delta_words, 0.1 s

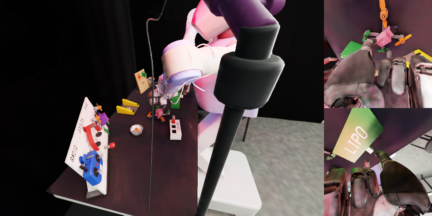R 163 492 954, -18 98 4, 10 -2 99, 31, tips -52 -68 199, -48 -107 199, -28 -75 101, -8 -76 93, 11 -84 84. L -23 518 786, 2 100 2, -89 1 46, 51, tips -53 65 197, -52 128 197, -28 79 96, -7 80 91, 13 87 82. Camera 597, 0 55 83, 100 0 0

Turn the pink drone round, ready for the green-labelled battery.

R right 2 down 2 away 2 tipnear 1 open 2t500500500i500500500m500500500 L right 1 down 1 away 2 tipaway 0 close 1t500500500i500500500
